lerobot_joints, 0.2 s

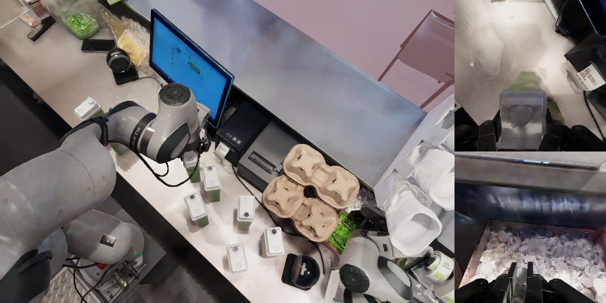R joints -77 75 71 -135 -147 130 82, 620 -256 77, 75 0 -66, 6 -100 7, 17. L joints 23 -27 -25 -160 -16 133 -43, 348 305 181, -2 0 -100, 81 -59 -2, 53. Camera 155 -29 1106, 28 26 -92, 67 -74 0
{"right_j1.pos": -76.9, "right_j2.pos": 74.9, "right_j3.pos": 71.4, "right_j4.pos": -135.2, "right_j5.pos": -147.1, "right_j6.pos": 130.2, "right_j7.pos": 81.8, "right_grip.pos": 19, "left_j1.pos": 23.2, "left_j2.pos": -26.9, "left_j3.pos": -25.0, "left_j4.pos": -160.5, "left_j5.pos": -15.9, "left_j6.pos": 133.1, "left_j7.pos": -42.5, "left_grip.pos": 59}

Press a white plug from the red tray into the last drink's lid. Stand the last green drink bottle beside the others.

{"right_j1.pos": -80.9, "right_j2.pos": 72.1, "right_j3.pos": 74.2, "right_j4.pos": -140.4, "right_j5.pos": -144.2, "right_j6.pos": 129.2, "right_j7.pos": 81.8, "right_grip.pos": 0, "left_j1.pos": 25.7, "left_j2.pos": -28.0, "left_j3.pos": -19.8, "left_j4.pos": -159.1, "left_j5.pos": -12.7, "left_j6.pos": 131.7, "left_j7.pos": -33.4, "left_grip.pos": 15}
